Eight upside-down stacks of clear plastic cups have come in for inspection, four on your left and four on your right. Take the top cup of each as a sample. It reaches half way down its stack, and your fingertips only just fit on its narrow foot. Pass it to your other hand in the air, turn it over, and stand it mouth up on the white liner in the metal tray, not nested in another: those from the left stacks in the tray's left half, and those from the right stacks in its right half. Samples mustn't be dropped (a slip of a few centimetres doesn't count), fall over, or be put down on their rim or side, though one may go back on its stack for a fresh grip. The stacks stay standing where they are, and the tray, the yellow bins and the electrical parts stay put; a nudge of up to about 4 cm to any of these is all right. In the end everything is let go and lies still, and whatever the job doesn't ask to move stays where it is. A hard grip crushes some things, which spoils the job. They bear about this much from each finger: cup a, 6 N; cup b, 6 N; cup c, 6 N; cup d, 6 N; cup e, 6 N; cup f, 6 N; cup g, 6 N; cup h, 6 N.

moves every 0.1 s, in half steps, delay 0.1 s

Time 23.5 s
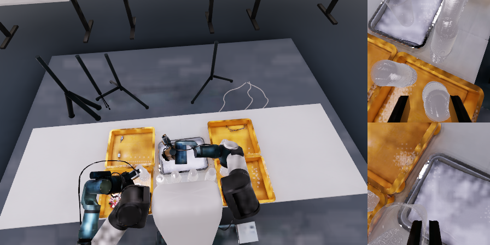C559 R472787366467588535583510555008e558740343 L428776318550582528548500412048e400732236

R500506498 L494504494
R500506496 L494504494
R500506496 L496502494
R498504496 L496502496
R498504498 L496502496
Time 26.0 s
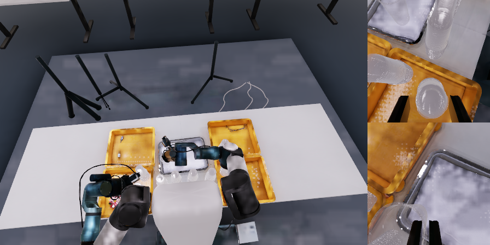C559 R472793365466588534583510555008e557743341 L429780315550583525545500411048e403733235

R500526500 L524510506500512502500
R500524500 L522510506500510502500
R500524498 L518512505498508502500
R500526498 L508516503
R502526498 L500520500
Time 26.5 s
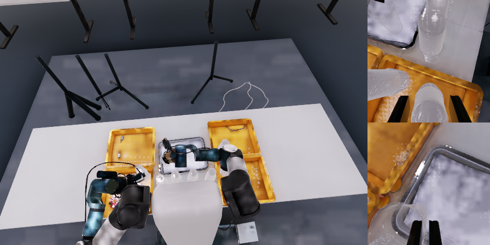C559 R472799365466588534583510555008e557745339 L433783316551584520538500407048e400735238

R502526500 L498518500e494488498
R500524500 L500512500e490484497
R500524500 L498506498
R500522500
R502516500
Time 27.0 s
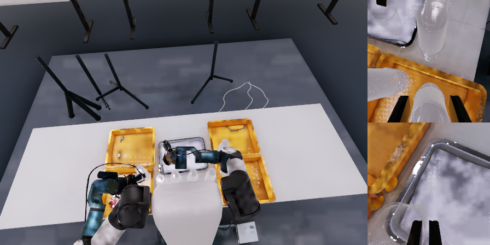C559 R472805365466588534583510555008e557747338 L433786316551584520538500407048e399733238

R500514498
R500514500 Le488482499
R500516500 Le486480499
R500510500
R500508498
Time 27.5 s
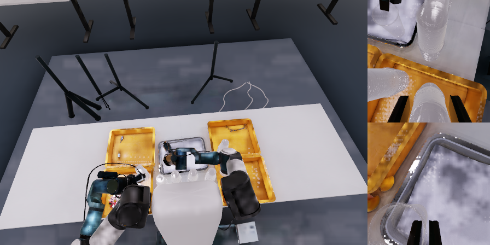C559 R472808365467588534583510555008e557748337 L433786316551584520538500407048e398731239

R500508500
R502508500
Le492486499
R500500500500500500513 L500500498500500500496e492488499
R500500500500500500513
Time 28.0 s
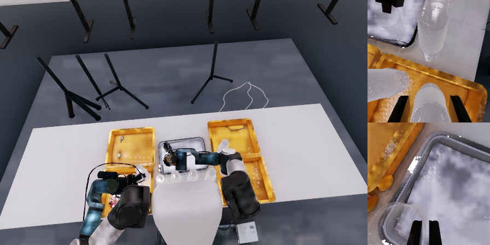C559 R472810365466588534583510555010e557749336 L433786316551584521538500407047e397730239

R500500500500500500508
hold
hold
hold
hold
hold
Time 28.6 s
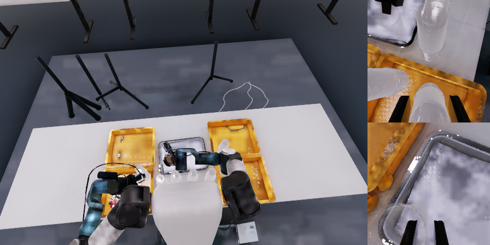C559 R472810365466588534583510555020e557749336 L433786316551584520538500407046e397730238

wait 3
R500488500 L500490500
R500478500 L500478500
R498470502 L498474502
R500470504 L498474500
R500480504 L498484500
R502490504 L498496500
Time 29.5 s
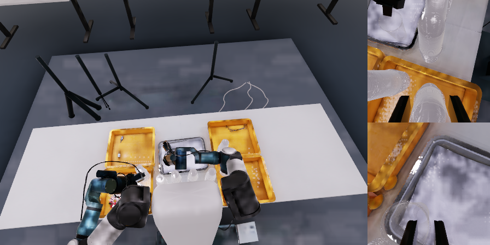C559 R472805365467588534583510555020e557747337 L433780316551584521538500407046e396728239

R502496504
R500496504
R500498502
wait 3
R502482502 L498484500
R502466502 L498466500
R498432502 L500434502
R498410500 L500410502
